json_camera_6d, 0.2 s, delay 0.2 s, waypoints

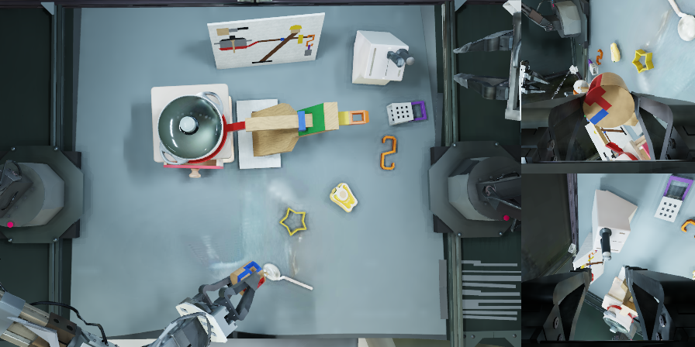R 321 -177 617, -51 -28 82, 18 89 42, 34. L -23 178 650, 71 -43 55, -53 19 83, 44. Camera 848, 1 -5 -100
{"right": {"position": [0.321, -0.177, 0.617], "rotation": [0.844, -0.356, 0.401, 0.178, 0.891, 0.417], "gripper": 0.034}, "left": {"position": [-0.023, 0.178, 0.650], "rotation": [0.462, 0.882, 0.091, -0.527, 0.191, 0.828], "gripper": 0.044}}

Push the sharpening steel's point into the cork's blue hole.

{"right": {"position": [0.305, -0.188, 0.649], "rotation": [0.877, -0.247, 0.411, 0.045, 0.895, 0.443], "gripper": 0.034}, "left": {"position": [-0.023, 0.178, 0.650], "rotation": [0.462, 0.882, 0.093, -0.531, 0.191, 0.826], "gripper": 0.000}}
